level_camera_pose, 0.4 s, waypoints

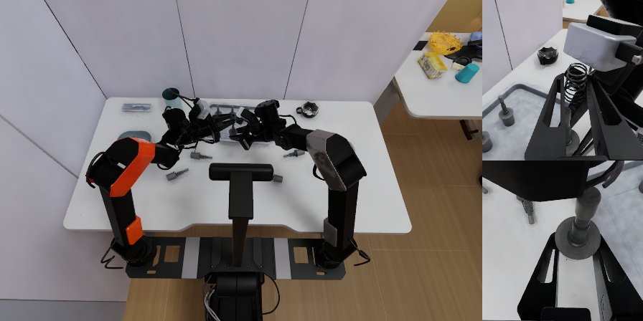R -16 747 531, -77 55 33, 41 2 91, 26. L -16 649 524, 91 1 41, 41 -1 -91, 17. Camera 873, 2 87 49, 100 -2 0
R496687383423555533541502591026 L496662381591501541541499409017

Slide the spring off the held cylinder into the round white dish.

R505689395427554542550500586014 L491661380591501542542499409003
